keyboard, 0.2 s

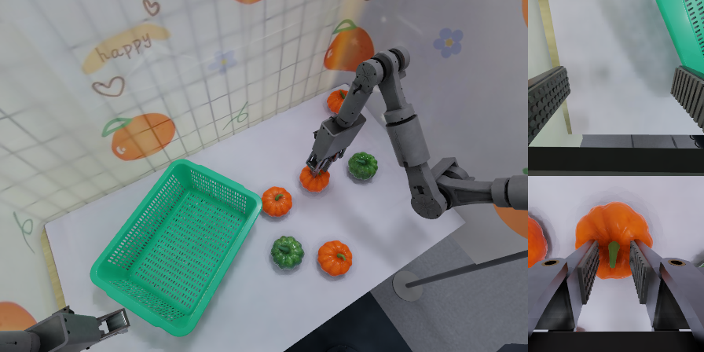R 149 701 376, -11 99 -5, 84 12 53, 27. L -305 632 -24, -1 100 0, 86 0 50, 81. Camera 775, 0 89 45, 100 0 0

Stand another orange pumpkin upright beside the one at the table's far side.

R> a2 f3 s2 x5
